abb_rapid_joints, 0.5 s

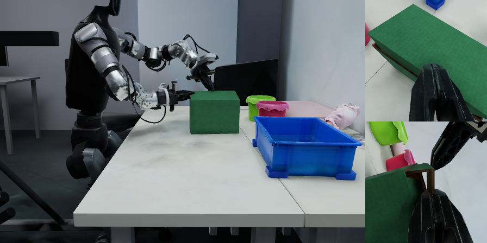R joints -46 -29 82 -15 -11 56 -48, 312 8 133, 93 36 8, 1 -25 97, 2. L joints -67 44 -38 7 -53 53 -18, 383 38 152, 48 -60 -65, -78 -63 1, 0. Camera 307 -1138 272, -2 98 -20, 100 2 0
T_ROB_R: MoveAbsJ [-46.1,-28.9,82.5,-14.6,-10.6,55.7,-47.7], vmax, fine, tool0;
T_ROB_R: g_MoveTo 2.4;
T_ROB_L: MoveAbsJ [-66.9,44.3,-37.9,7.0,-53.1,53.3,-18.4], vmax, fine, tool0;
T_ROB_L: g_MoveTo 0.0;

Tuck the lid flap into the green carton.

T_ROB_R: MoveAbsJ [-45.8,-29.3,82.6,-15.8,-11.0,56.4,-47.9], vmax, fine, tool0;
T_ROB_R: g_MoveTo 8.9;
T_ROB_L: MoveAbsJ [-66.0,44.1,-38.5,7.5,-52.6,51.7,-18.3], vmax, fine, tool0;
